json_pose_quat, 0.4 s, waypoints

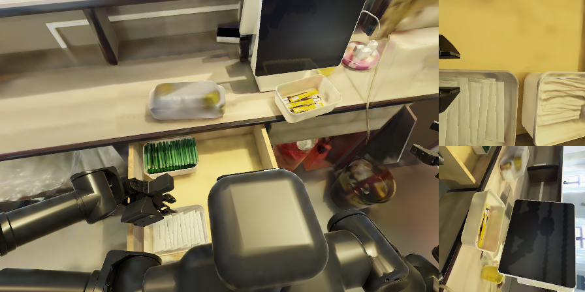R 260 -529 201, 83 48 -29, 50 -86 2, 105. L 262 196 -95, -7 -52 -85, -100 0 8, 33. Camera 5 69 745, 49 -9 -87, -17 -98 0
{"right": {"position": [0.260, -0.529, 0.201], "rotation": [0.149, -0.775, -0.215, -0.575], "gripper": 0.105}, "left": {"position": [0.262, 0.196, -0.095], "rotation": [0.219, 0.687, -0.673, 0.165], "gripper": 0.033}}

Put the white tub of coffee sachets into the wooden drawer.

{"left": {"position": [0.262, 0.195, -0.075], "rotation": [0.219, 0.687, -0.673, 0.166], "gripper": 0.103}}
